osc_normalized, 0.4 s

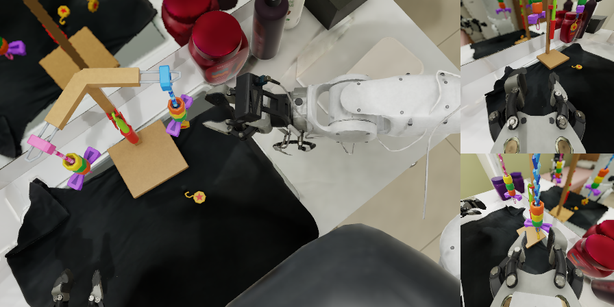R 423 -122 239, 64 74 -22, 76 -65 0, 42. L 339 239 141, 77 -62 -13, -63 -77 -5, 41. Camera 211 -7 980, 17 -13 -98, -61 -79 0

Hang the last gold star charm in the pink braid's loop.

[0.000, 0.000, 0.000, 0.000, 0.000, 0.000, 0.30, -0.091, 0.457, 0.251, -0.096, -0.016, 0.209, 0.31]
